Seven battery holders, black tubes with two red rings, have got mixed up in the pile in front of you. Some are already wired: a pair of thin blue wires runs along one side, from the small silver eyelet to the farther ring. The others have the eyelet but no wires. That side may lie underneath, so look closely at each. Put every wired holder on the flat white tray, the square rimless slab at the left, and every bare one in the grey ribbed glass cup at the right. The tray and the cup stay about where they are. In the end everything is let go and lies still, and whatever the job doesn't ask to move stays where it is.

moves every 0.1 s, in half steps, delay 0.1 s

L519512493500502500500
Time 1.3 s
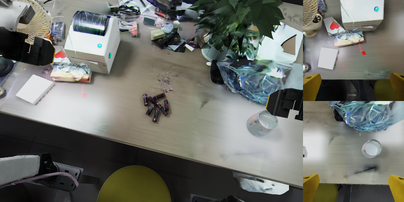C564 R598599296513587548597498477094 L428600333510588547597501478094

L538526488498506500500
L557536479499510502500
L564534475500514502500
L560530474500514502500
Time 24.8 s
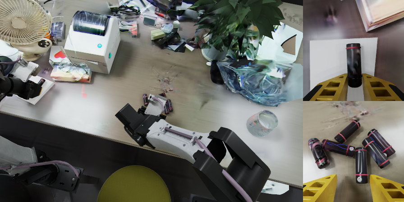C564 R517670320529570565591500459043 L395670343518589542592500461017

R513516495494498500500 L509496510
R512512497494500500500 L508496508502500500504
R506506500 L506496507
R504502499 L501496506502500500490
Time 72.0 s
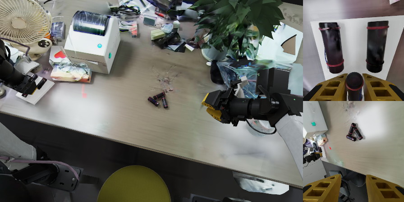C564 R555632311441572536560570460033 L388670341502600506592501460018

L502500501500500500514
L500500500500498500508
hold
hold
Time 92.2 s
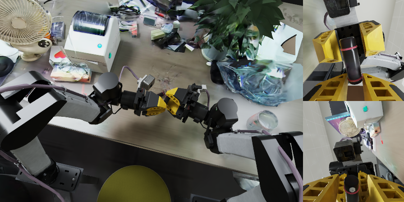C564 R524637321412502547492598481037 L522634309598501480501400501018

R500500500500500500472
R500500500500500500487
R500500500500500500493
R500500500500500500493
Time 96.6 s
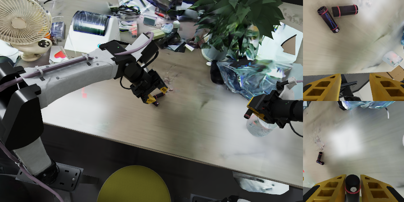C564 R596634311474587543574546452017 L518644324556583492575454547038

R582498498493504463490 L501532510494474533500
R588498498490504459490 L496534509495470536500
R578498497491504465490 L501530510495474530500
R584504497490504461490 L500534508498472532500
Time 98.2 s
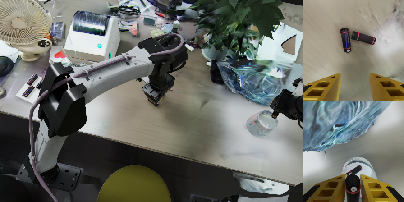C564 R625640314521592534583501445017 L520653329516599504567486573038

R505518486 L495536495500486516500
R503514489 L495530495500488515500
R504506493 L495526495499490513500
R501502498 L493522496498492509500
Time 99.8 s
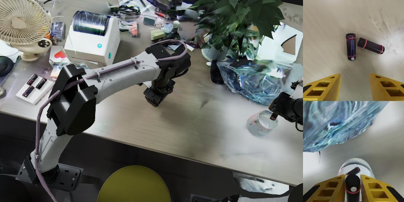C564 R627645313524590536583500444017 L520659329507600505563492577038

R495494489530500480490 L497520495497500503500
R496492491532498479490 L494524493495500505500
R495498489530498480490 L494530493495500505500
R493504489529498482490 L494534491495500505500
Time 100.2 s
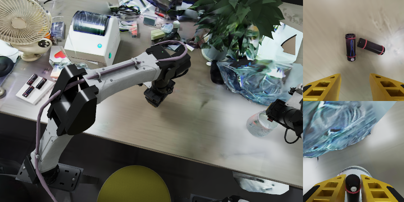C564 R627646313535578551583500444017 L520660329506600505563492578038

R492504492529498482490 L494536491495500505500
R492506494516498492490 L494540491496500507500
R493508496 L493544489494500508500
R499508502500498502490 L492548492494500508500
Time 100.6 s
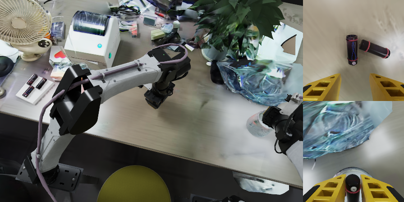C564 R627649311541568560583500444017 L520663328505600504563494578038

R500508506 L492546494494500508500
R497512505 L492538494495500505500
R497518503497498505490 L492534494495500505500
R497522503495498505490 L492530494495500505500
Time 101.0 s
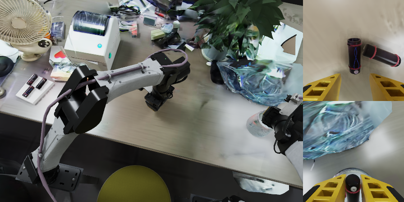C564 R627650312542567561583500444017 L520668328502600502563497578038

R497520503495498505490 L492532494495500505500
R497514505 L495528495497500505500
R497512505 L495528495
R499514504497498505490 L495528495497500505500
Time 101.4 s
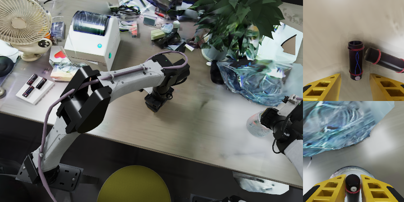C564 R627652312541569559583500444017 L520671328501600501563499578038

R499516504 L492530494495500505500
R497512505 L490526494495500505500
R497506505 L493518496
R498502507 L493510496
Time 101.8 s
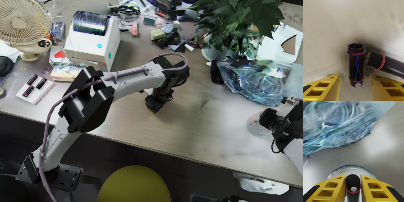C564 R627654311540571558583500444017 L519673328500600500563500578038

R497502505 L495510495
R497502505 L495510495
R499500504 L495510495
R499498504 L495510495
R499498504 L495510495
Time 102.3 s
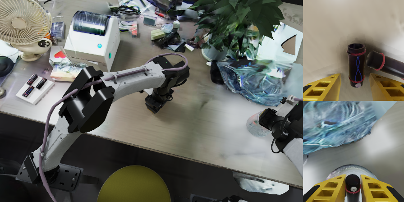C564 R627655311540571558583500444017 L519673327499600500563500578038

R499496504 L495508497
R501496504 L498504499
R501496504
R501496504
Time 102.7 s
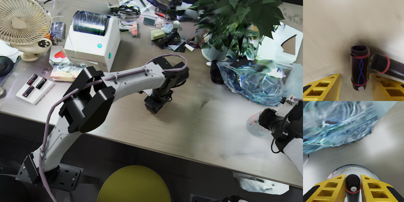C564 R626655312539571558583500444017 L519674327499600500563501578038

R503496503
R503494503
R503494503502500500514 L500502500500500500472
R503494503502500500508 L500502500500500500472
R502494501 L495502497498500500487
L497502497498500500492
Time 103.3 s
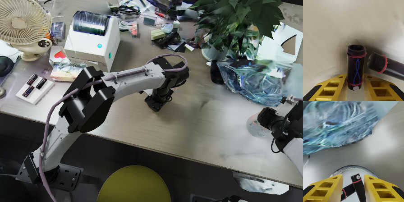C564 R627655312539571559583500444026 L519674327499600500563500578018

L497502497498500500492
L495502497499500502492
L495502497
R501484504503500497500 L500490500500500498490
R503470505507500494500 L502476501501500496490
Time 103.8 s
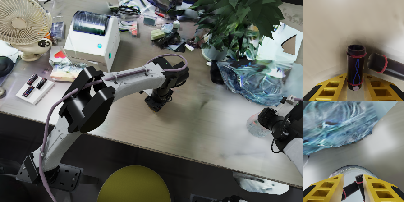C564 R627655312539571559583501444025 L519674327499600500563500578018

R503452505512500491500 L504456501504500493490
R503438503515500488500 L505434505507500488490
R503420505521500484500 L508406506510500483490
R503414505523500484500 L513380509515500478490
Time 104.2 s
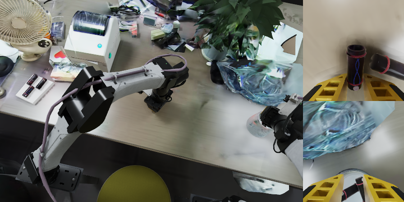C564 R627651312540568561583501444025 L519674327499600500563501578018

R476420502516502490500 L496360509517506479490
R449426501509504496500 L473354507516512483490
R426448500506508500500 L445380504514520490490
R418466502504512501500 L431408505515526494490
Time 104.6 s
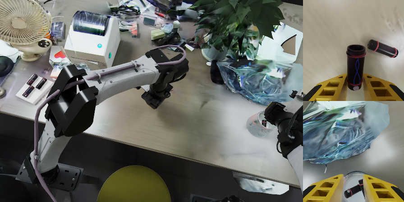C564 R623639313543561566584501445025 L516660325504600503565495576018

R420484496503518503500 L416428509516528498490
R450494490500518502500 L442442515516522498490
R453498487502520501500 L442444515518524497490
R445506485501522504500 L436448514520528497490
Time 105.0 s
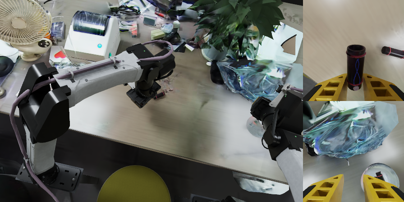C564 R610636315543561566583503444025 L504655323502600503573496568018

R424508486499520504500 L417446513518530499490
R451506486500520502500 L441444519520524497490
R455502487502522501505 L441448519520526497490
R448502489504522501505 L434454515518528499490
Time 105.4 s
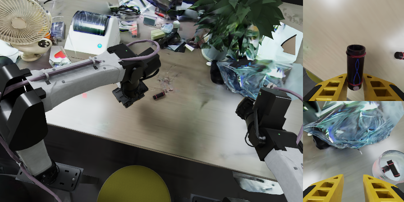C564 R598637314544564563580503441026 L493653322500600506580496559018

R431502495503520503500 L415454514519530501490
R456496497506520500500 L441452519520524499490
R457500501506522500500 L441452519520526499490
R448504499504522501500 L434458517519528501490
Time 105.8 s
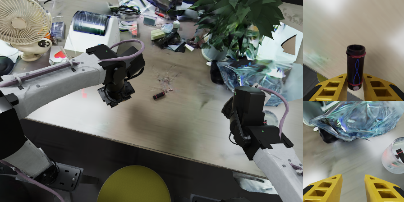C564 R587639314545566561578505437029 L481651321499600508587497550018

R431506503504522501500 L415460515517530504490
R455500501506520500500 L439458520519526501490
R456498505508522500507 L439458520519528501490
R448500505508522500507 L430460518517530504490
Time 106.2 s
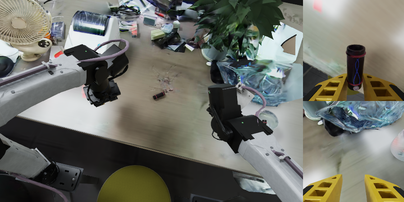C564 R576641315547568557574505433031 L470650321497599511592498540018

R428506510508520500500 L413460516518532506490
R453502504508518500500 L438460516517526504490
R454500506510520499505 L438462516518528506490
R446498508510520499505 L429466514517530508490
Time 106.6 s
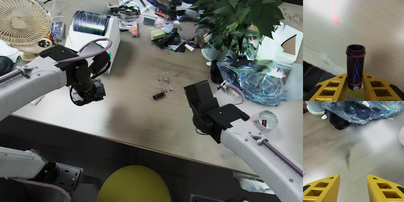C564 R566643316548569554571505430035 L459649321497599513595499531018

R427504514510518499500 L411464514517532510490
R449504509510516499500 L436464516517528508490
R449502511512516499500 L436464516517530508490
R443500510510516499500 L428468516515532509490
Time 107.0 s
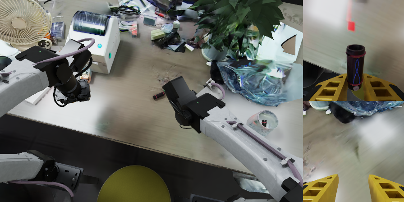C564 R555644318550571550566507425040 L447647321494599516598502518018

R425504515510516499500 L411466516517532510490
R447504509510514499500 L438466516517530508490
R447504511512514499505 L438466516515532509490
R441502513510514498505 L428466518515532511490
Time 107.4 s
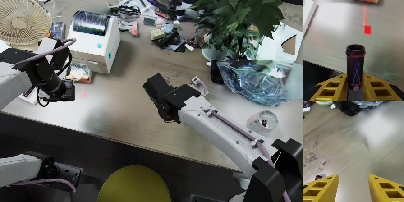C564 R545646321551571548562508422040 L436647322493598518599505509018

R424506517510514498500 L414466518516534513490
R445508510510512498500 L442466515515530509490
R445506512512512499500 L442468517513534509490
R440504515510512498500 L433468519513534511490
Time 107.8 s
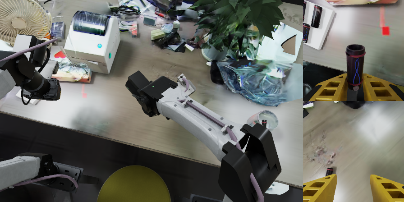C564 R534647323553572545556510418044 L423645323490597521599511498018

R422508520510512499500 L417466521514536513490
R441510511508508498500 L443468519513532511490
R443516512508510500500 L443470521513534511490
R438516516506510499500 L437474526513534511490
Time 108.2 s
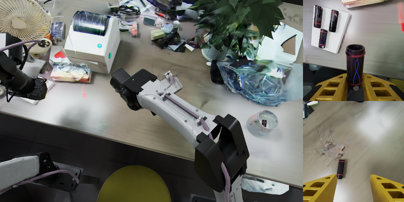C564 R524648327555572543552512415044 L411645325488596524598516487018

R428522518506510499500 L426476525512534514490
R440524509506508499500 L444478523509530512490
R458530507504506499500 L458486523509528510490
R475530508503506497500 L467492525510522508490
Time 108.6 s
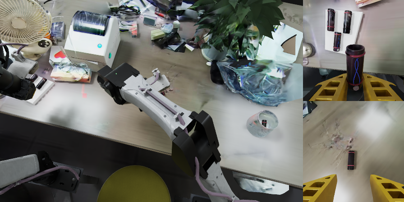C564 R515650331556572541547513413044 L401646326486596526595520476018

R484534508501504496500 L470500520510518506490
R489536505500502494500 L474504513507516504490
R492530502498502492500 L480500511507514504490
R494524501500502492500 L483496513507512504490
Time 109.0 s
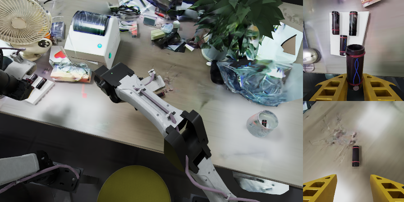C564 R512654333556573540545514412044 L396649328486595528592523469018

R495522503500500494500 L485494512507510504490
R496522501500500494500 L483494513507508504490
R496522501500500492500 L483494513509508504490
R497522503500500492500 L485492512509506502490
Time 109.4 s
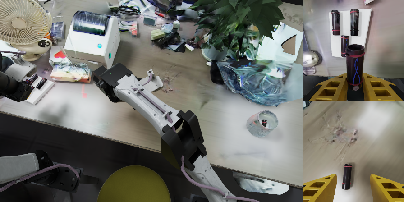C564 R510657334556573539544514411044 L394651329485595529591525466018

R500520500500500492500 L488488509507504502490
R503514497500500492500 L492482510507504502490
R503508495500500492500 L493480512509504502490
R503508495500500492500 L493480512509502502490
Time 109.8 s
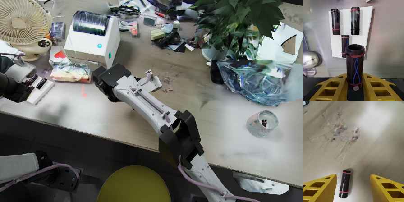C564 R510658335556573539544514411044 L394652329485595529590525465018

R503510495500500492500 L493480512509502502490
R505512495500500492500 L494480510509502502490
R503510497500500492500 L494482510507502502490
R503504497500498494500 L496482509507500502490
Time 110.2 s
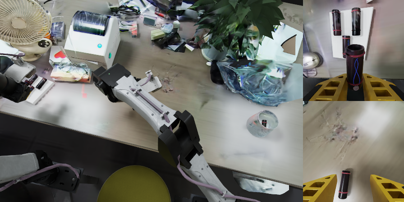C564 R510659334557573538543513411044 L393652329486594530590525464018

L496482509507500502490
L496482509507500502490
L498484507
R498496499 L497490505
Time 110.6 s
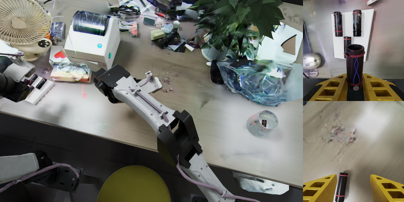C564 R511660334559571538543512411044 L393651329486594532590526464018

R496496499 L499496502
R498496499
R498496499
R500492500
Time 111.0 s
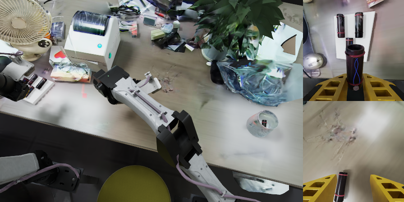C564 R511660334559571538544511411044 L393650330485593533590527464018

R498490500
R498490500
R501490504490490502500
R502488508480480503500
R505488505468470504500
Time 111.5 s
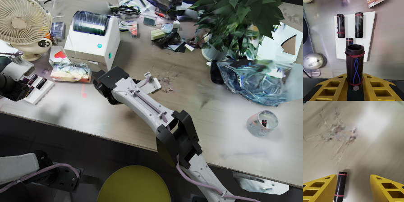C564 R510661334558571539546510412044 L393650330485593533590527465018

R507488504462464506500
R511490503460460504500
R516494504458458505500
R516496504458456505500
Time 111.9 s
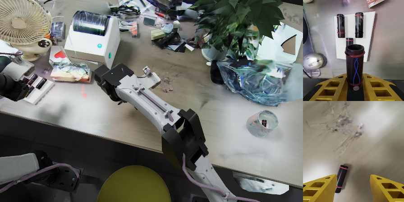C564 R509659335550578537561499421044 L393650330485593533590527465018

R511498503458454507500
R509498504460452506500
R509496502463452507500
R509496502463450509500
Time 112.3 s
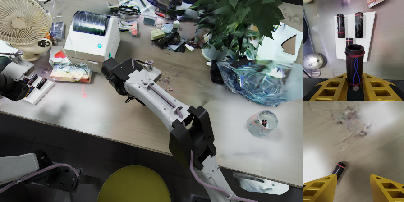C564 R510659335542584533575488435044 L393650330485593533590527465018

R507494502466450511500
R507494504468450512500
R505494503468448512500
R505494503470448514500
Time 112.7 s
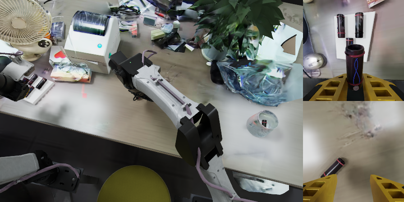C564 R511659336531591527589481459044 L393650330485593533590527465018

R503494503473446515500
R503492503475446517500
R502490501475446517500
R502490501478446518500
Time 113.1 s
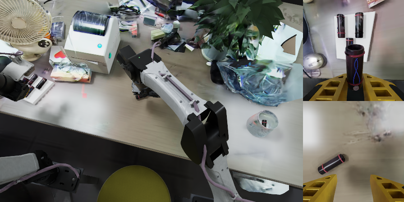C564 R512660337522595522597482482044 L393650330485593533590527465018

R501492504478444520500
R501490504481444521500
R499488504483444523500
R499486504486444524500
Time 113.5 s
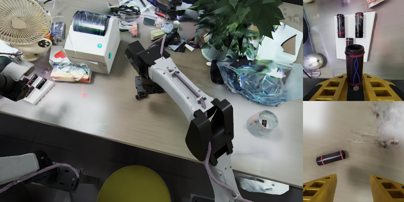C564 R513660337510598515598488512044 L393650330485593533590527465018

R497484503488444526500
R497486503490444525500
R497486503490442527500
R497486503490442527500
